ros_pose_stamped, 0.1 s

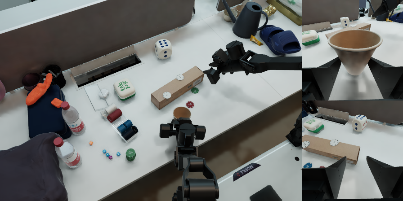R 461 -128 119, 69 32 -65, 42 -91 0, 51. L 299 129 70, 79 -45 -42, -51 -86 -5, 61. Camera -59 472 981, 48 -26 -84, -48 -88 0
right_pose: {position: {x: 0.4615, y: -0.1283, z: 0.1187}, orientation: {x: -0.888, y: -0.195, z: -0.407, w: 0.090}}
right_gripper: {position: 0.0514}
left_pose: {position: {x: 0.2993, y: 0.1290, z: 0.0699}, orientation: {x: 0.810, y: -0.236, z: 0.522, w: 0.124}}
left_gripper: {position: 0.0610}

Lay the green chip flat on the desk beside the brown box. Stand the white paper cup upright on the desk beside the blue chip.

right_pose: {position: {x: 0.4616, y: -0.1282, z: 0.1188}, orientation: {x: -0.888, y: -0.195, z: -0.408, w: 0.090}}
right_gripper: {position: 0.0525}
left_pose: {position: {x: 0.2880, y: 0.1166, z: 0.0471}, orientation: {x: 0.799, y: -0.257, z: 0.525, w: 0.142}}
left_gripper: {position: 0.0590}
